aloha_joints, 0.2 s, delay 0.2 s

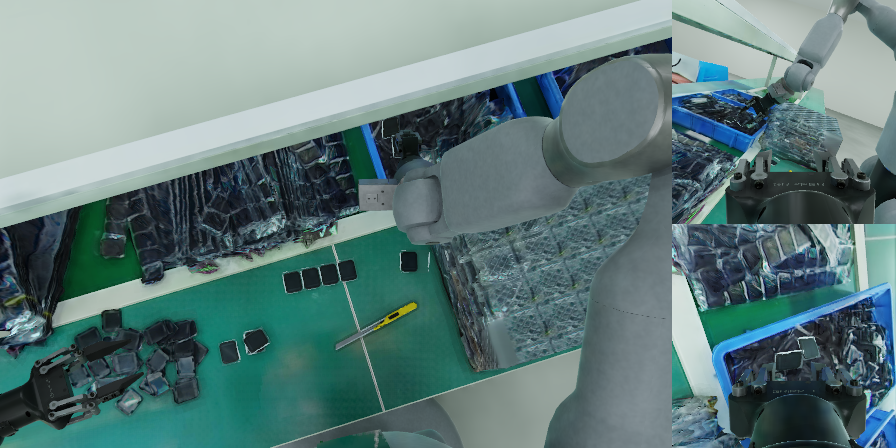R joints -131 -76 51 111 92 -26 33, 528 -194 109, 61 -10 -79, 78 -12 62, 44. L joints 151 -25 -83 -107 -71 -7 75, 249 261 283, 23 -96 -16, -91 -27 32, 51. Camera 145 5 1157, 25 -5 -97, -21 -98 0
[2.628, -0.436, -1.442, -1.863, -1.239, -0.131, 1.304, 0.50, -2.293, -1.332, 0.882, 1.937, 1.603, -0.454, 0.583, 0.43]

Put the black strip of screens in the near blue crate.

[2.628, -0.436, -1.442, -1.863, -1.239, -0.131, 1.304, 0.51, -2.273, -1.330, 0.891, 1.969, 1.624, -0.465, 0.599, 0.45]
